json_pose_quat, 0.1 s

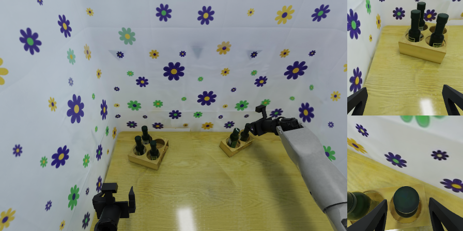R 790 -357 157, 69 32 -65, 42 -91 0, 50. L 441 259 172, 92 4 -40, 3 -100 -2, 89. Base. Camera 156 62 808, 74 -1 -67, -1 -100 0
{"right": {"position": [0.790, -0.357, 0.157], "rotation": [0.093, -0.887, -0.196, -0.408], "gripper": 0.050}, "left": {"position": [0.441, 0.259, 0.172], "rotation": [0.019, -0.836, -0.008, -0.549], "gripper": 0.089}, "base": [0.000, 0.000, 0.000]}

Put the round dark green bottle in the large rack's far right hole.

{"right": {"position": [0.795, -0.355, 0.154]}, "left": {"rotation": [0.019, -0.836, -0.008, -0.548]}}
